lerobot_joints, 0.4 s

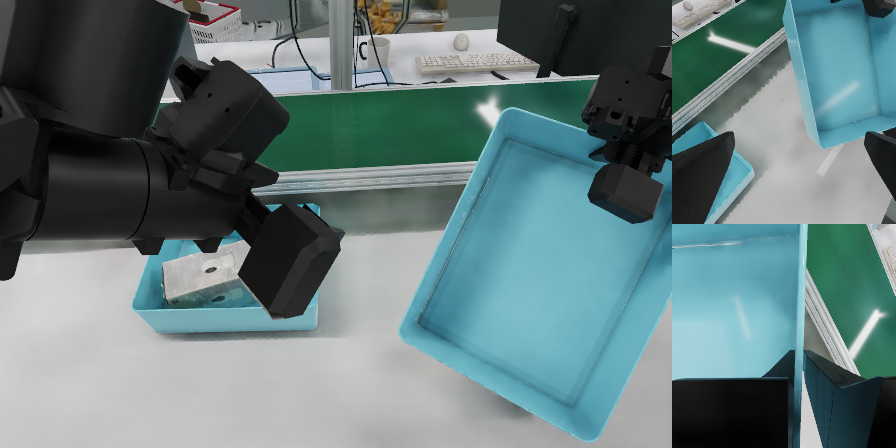R joints -48 84 75 -46 -5 -59, 381 -292 372, 56 12 -82, 76 -47 45, 3. L joints 0 69 74 -44 0 1, 225 61 460, 50 -60 -63, -78 -63 -2, 86. Camera -20 26 715, 66 1 -75, -2 -100 -3
{"right_j1.pos": -48.2, "right_j2.pos": 84.2, "right_j3.pos": 75.1, "right_j4.pos": -45.8, "right_j5.pos": -4.8, "right_j6.pos": -58.7, "right_grip.pos": 3, "left_j1.pos": 0.0, "left_j2.pos": 69.2, "left_j3.pos": 74.0, "left_j4.pos": -43.9, "left_j5.pos": 0.2, "left_j6.pos": 1.2, "left_grip.pos": 100}

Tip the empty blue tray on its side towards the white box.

{"right_j1.pos": -48.8, "right_j2.pos": 76.9, "right_j3.pos": 65.4, "right_j4.pos": -28.8, "right_j5.pos": 2.3, "right_j6.pos": -65.7, "right_grip.pos": 0, "left_j1.pos": 0.0, "left_j2.pos": 69.2, "left_j3.pos": 74.0, "left_j4.pos": -43.9, "left_j5.pos": 0.2, "left_j6.pos": 1.2, "left_grip.pos": 100}
